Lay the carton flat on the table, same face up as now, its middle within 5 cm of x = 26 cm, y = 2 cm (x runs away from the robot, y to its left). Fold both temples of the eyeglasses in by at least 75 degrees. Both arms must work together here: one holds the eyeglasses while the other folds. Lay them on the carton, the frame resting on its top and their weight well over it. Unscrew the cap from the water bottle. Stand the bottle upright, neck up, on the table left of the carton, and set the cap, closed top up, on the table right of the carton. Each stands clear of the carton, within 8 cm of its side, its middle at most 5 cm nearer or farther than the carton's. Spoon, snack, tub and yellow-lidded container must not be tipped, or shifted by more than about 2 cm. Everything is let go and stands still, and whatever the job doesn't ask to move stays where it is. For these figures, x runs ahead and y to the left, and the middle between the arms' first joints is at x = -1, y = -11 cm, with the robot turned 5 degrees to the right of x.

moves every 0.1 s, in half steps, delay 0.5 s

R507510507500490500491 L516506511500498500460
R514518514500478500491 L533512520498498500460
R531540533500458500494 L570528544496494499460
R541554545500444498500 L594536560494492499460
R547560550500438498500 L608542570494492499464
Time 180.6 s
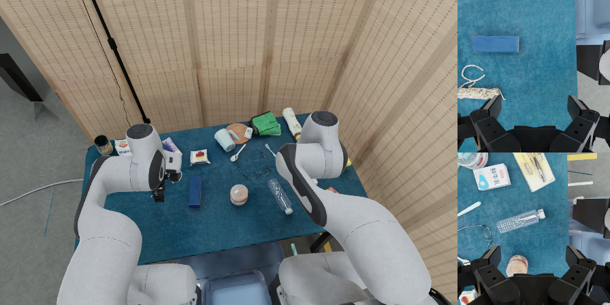C556 R559714366498600503507503400085e567632246 L435717355498600498504498400085e442631239

R545558550500436498500 L608540568494490497474
R545552550500436500500 L604538568494490497484
R547556550500436500500 L604538568494492499494
R547558550500436498500 L606540570494492499500
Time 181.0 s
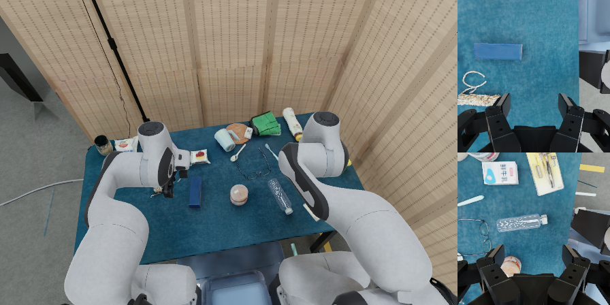C556 R564721371498600502535503406076e569629253 L447722362498600496507496400052e442628249

R545558550500436498500 L606540570494490499500
R545558550500438498500 L604540568494490499500
R547560550500438500500 L606538568496490499500
R545566550500436500500 L606538568496492499500
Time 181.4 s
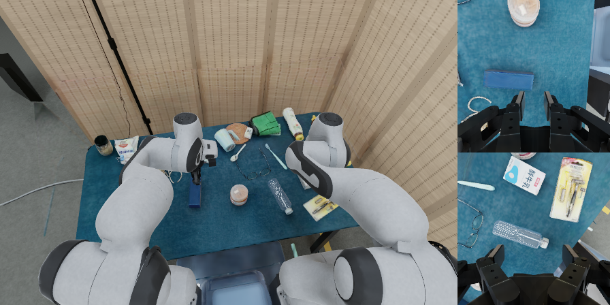C556 R573733381498600501574502433076e572625269 L469731375500600491514491401026e444624272

R543572550500438500500 L604540570494492499500
R541586549500442498500 L604540570494490499500
R537596545500446500500 L604540570494490499500
R525598531500464500500 L605538566494492501500
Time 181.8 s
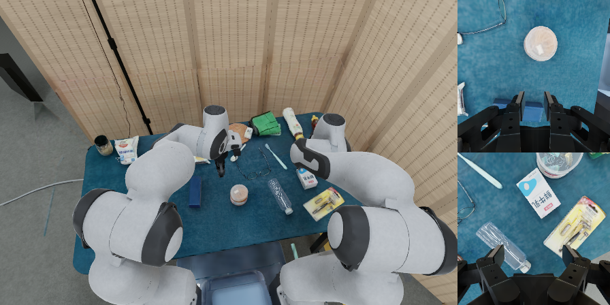C556 R582743389499600501595501469076e572624285 L488738387502599488520488403026e447626293

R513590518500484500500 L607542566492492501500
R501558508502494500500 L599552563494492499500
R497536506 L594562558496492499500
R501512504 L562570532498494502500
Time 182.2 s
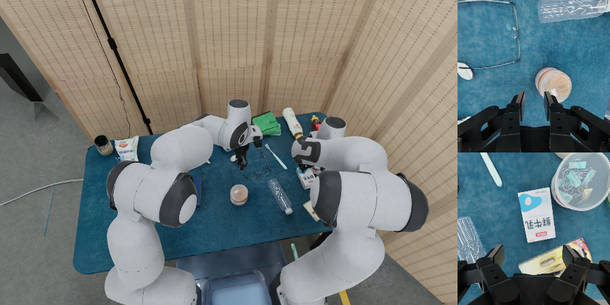C556 R590760398500600500599500514076e568627305 L510747401504599485526484405026e453636315

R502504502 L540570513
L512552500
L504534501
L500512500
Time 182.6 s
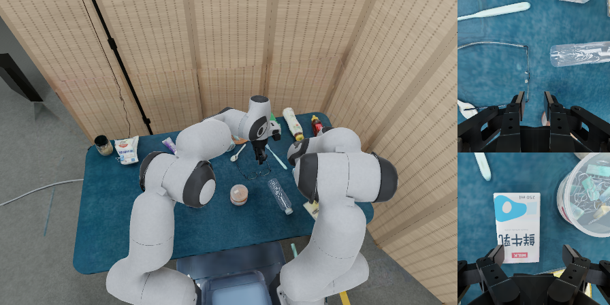C556 R593776401501600500596499526076e564633321 L533759414507598481532480407026e463654333

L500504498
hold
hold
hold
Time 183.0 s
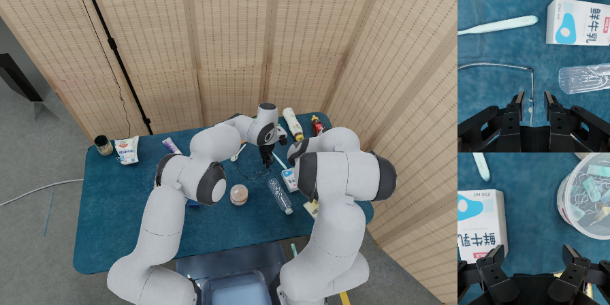C556 R593777401500600500596500526076e564634322 L539770415506598480533479408026e468663338

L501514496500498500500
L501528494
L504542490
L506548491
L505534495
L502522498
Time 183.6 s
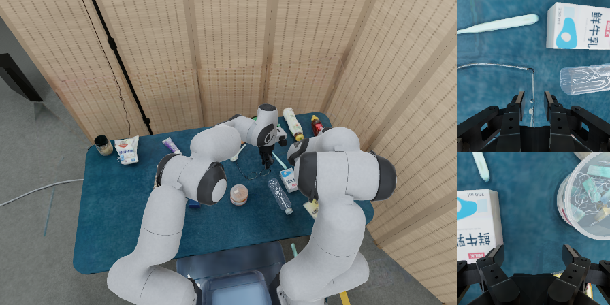C556 R593777401500600500596500526076e564634322 L539771415506598480534479408026e468664338

L500506502500500500474
L500502500500500500474
L502502500500500500477
L502502500500500500487
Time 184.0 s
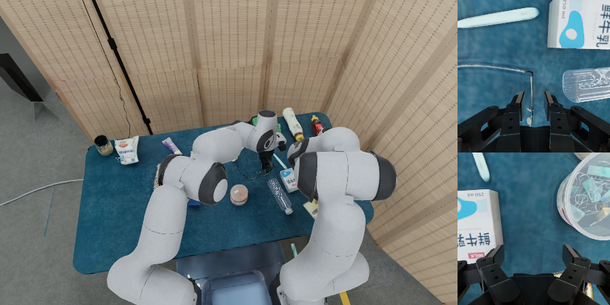C556 R593777401500600500596500526076e564634322 L539780413506598480534479408026e469666339

hold
hold
hold
L502480500
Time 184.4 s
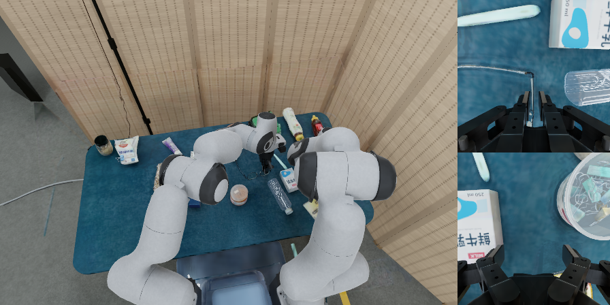C556 R593777401500600500596500526076e564634322 L539780413506598480534479408008e469667340

L502460500
R482496499 L496412497498498498497
R462492500500498500500 L491380494
R425486498500496500500 L465382490493492491497
R407480497498494500500 L448402483488486484497
